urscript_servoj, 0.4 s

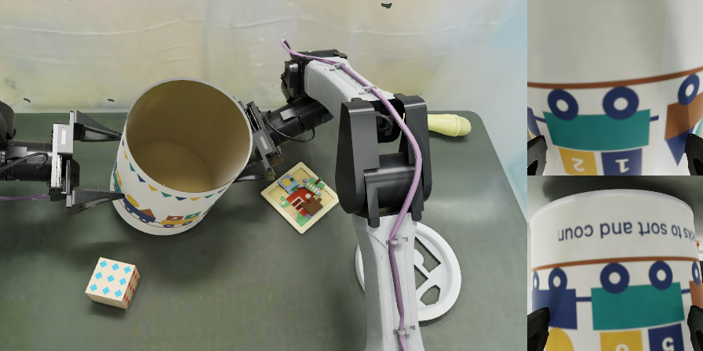R joints 8 146 117 -83 -66 56, 401 -15 97, -28 88 -37, -92 -37 -17, 90. L joints 13 116 73 -60 71 -62, 354 149 134, 14 -94 -32, 97 7 23, 90. Camera -3 -3 713, 50 -11 -86, -5 -99 10
servoj([0.1484, 2.5399, 2.0346, -1.4491, -1.1552, 0.9714]) # right
rq_move(0) # right
servoj([0.2280, 2.0257, 1.2750, -1.0502, 1.2419, -1.0874]) # left
rq_move(0) # left

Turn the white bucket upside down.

servoj([0.1668, 2.4562, 1.9931, -1.4723, -1.3086, 0.7415]) # right
rq_move(1) # right
servoj([0.1893, 1.9730, 1.2465, -0.9550, 1.4223, -0.9262]) # left
rq_move(1) # left
